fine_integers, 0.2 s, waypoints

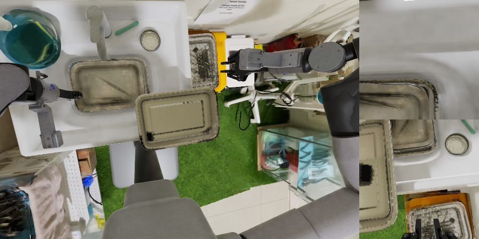R 452 -254 182, 3 52 -85, 100 -6 -1, 16. L 377 241 16, -14 -12 -98, -4 99 -11, 29. Camera 397 20 738, -17 -21 -96, -4 -97 22
45229,-25431,18211,-19775,-18506,-5467,1642,37668,24120,1581,452,-29970,1759,2909

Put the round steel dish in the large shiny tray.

51990,-17742,13029,-20764,-19911,-3576,1762,37625,24122,1556,371,-30005,1730,2972
